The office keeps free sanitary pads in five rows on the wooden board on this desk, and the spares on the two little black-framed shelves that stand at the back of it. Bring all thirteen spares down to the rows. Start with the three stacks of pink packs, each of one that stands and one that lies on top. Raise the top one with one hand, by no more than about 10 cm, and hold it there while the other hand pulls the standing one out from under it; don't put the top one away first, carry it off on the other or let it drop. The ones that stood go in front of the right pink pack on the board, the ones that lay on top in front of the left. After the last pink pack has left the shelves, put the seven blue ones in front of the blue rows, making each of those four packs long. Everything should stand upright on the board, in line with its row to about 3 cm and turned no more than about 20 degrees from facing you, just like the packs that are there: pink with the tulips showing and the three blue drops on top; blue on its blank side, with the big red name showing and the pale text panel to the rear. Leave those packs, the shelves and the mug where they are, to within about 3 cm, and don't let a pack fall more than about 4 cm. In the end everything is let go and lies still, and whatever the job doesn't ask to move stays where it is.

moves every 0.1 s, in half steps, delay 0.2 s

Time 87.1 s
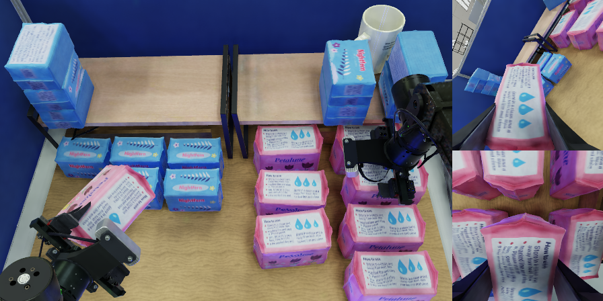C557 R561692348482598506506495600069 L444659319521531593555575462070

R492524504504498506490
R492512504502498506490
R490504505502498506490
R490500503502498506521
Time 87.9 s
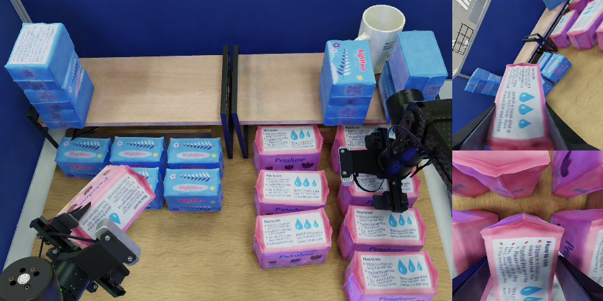C557 R561701350481598510505491599086 L444659319521531593555575462070

R492498496
R494498496
R498498496
hold
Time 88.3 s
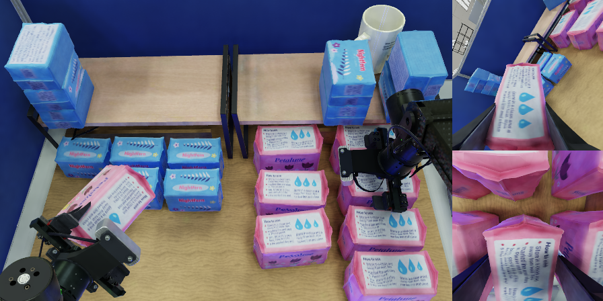C557 R560701350479597509505491599088 L444659319521531593555575462070

hold
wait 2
R506468498
R512438495
R514424493
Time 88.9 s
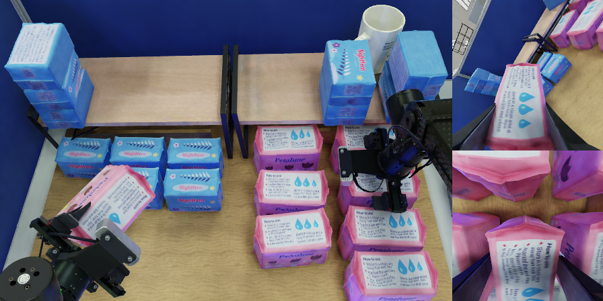C557 R560701350479597509505492600088 L444659319521531593555575462070

R513426489
R483440485496514504500
R455452483491528511500
R409458477485548519500
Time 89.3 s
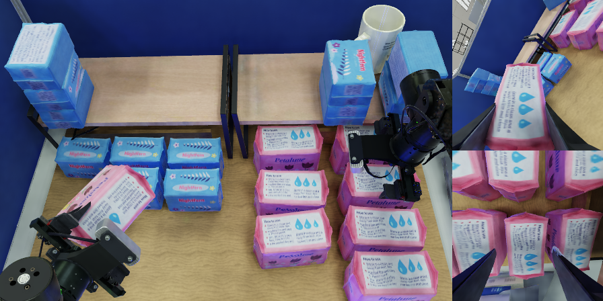C557 R561687349478597509507492599088 L444659319521531593555575462070

R380460473481564525500
R364458472478572527500
R362458474476576527500
R362460476476578529500
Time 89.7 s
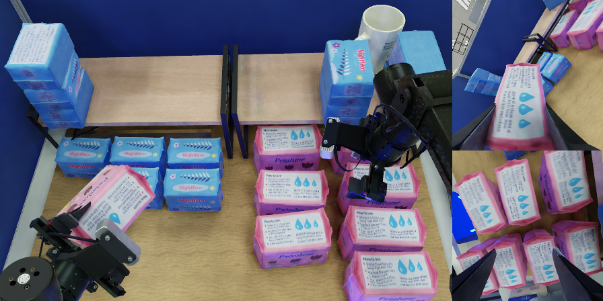C557 R547679345472596507531502595088 L444659319521531593555575462070

R361456478476578529500
R361454480476578531500
R361456480474578532500
R359454480472578534500
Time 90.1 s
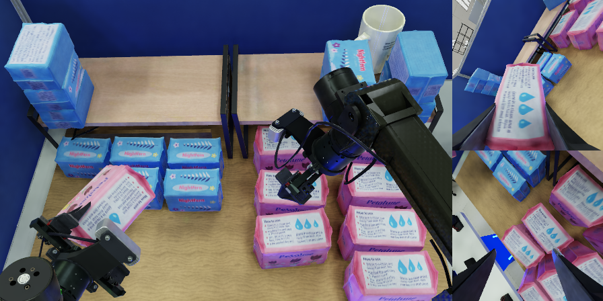C557 R516670338459591508571526565088 L444659319521531593555575462070

R359454480472578536500
R361452482472578538500
R363452484472578540500
R365450484472578542500
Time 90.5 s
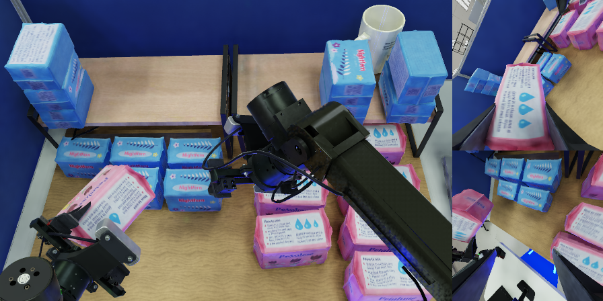C557 R490663332447584513584549521088 L444659319521531593555575462070

R365454484472578544500
R387466488476566539500
R412470495482556535500
R455480511493536520500
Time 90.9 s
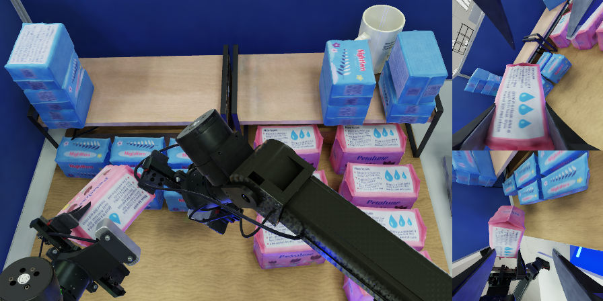C557 R465656325437574524570567475088 L444659319521531593555575462070

R483486519501520510500
R495492518504510504500
R495494518506506504500
R495496514506504504500
